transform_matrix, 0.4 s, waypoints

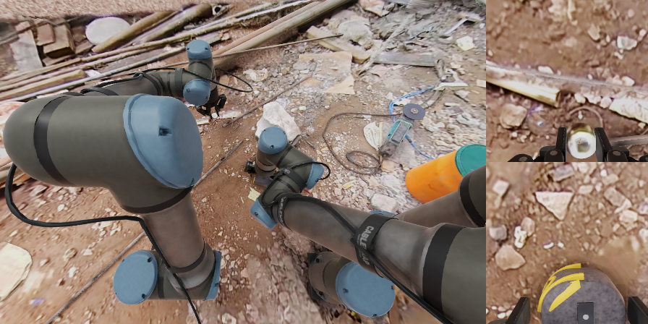R 340 -50 17, 0 -1 -100, -26 -96 1, 87. L 615 173 64, 0 0 -100, 50 -87 0, 28. Camera 80 9 776, 40 3 -92, 4 -100 -2
right matrix: 0.965 -0.264 -0.001 0.340 -0.264 -0.965 -0.005 -0.050 0.001 0.005 -1.000 0.017; gripper: 0.087
left matrix: 0.867 0.499 -0.002 0.615 0.499 -0.867 0.000 0.173 -0.002 -0.001 -1.000 0.064; gripper: 0.028

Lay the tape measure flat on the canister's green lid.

right matrix: 0.965 -0.263 -0.001 0.340 -0.263 -0.965 -0.008 -0.050 0.001 0.008 -1.000 0.014; gripper: 0.084
left matrix: 0.866 0.499 -0.001 0.615 0.499 -0.866 0.000 0.173 -0.001 -0.001 -1.000 0.064; gripper: 0.000
